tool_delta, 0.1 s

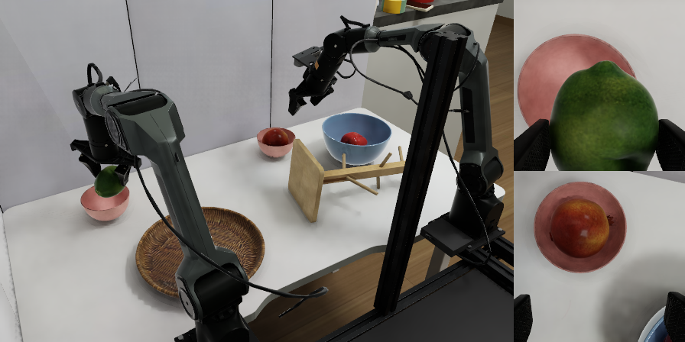R 128 548 1126, -31 89 33, 73 1 68, 82. L -342 603 865, -9 97 21, 95 14 -28, 64. Camera 733, 0 56 83, 100 0 0

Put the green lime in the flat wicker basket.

R537481566502502494500 L489585492490500532459
